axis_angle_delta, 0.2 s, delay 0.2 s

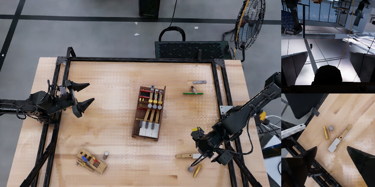R -177 -286 101, -31 11 -94, 73 66 -16, 80. L 62 234 212, 40 -91 9, 91 38 -16, 80. Camera -321 20 1040, 42 -1 -91, 1 -100 2

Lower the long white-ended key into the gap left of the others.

right position: 0.0 1.5 -1.4; rotation: -0.32 -0.35 -0.88 11.4; gripper: 3.0
left rotation: 1.00 -0.02 0.00 0.1
